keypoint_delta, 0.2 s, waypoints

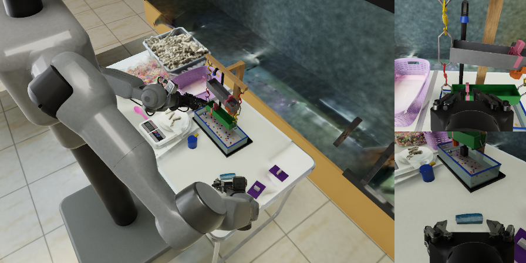R 125 1009 574, -5 68 73, 100 0 7, 85. L 41 874 882, 73 51 45, 56 -7 -82, 17. Camera 1059, 0 77 63, 100 0 0

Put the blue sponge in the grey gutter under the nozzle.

R507508477500506496509506491 L500500500502500497497500504
